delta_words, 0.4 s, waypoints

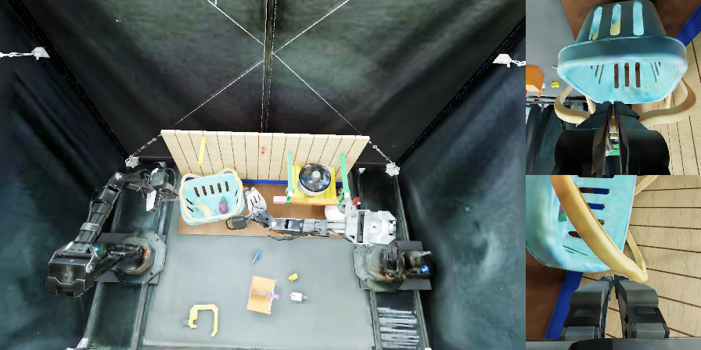R -42 1066 457, -53 40 75, -24 -92 32, 0. L -284 1036 413, 76 65 1, -3 2 100, 0. Camera 1228, 2 90 44, 100 -2 0

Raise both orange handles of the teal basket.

R left 20 up 35 near 10 ccw 1 tipleft 1 L right 20 up 20 away 5 tipaway 1
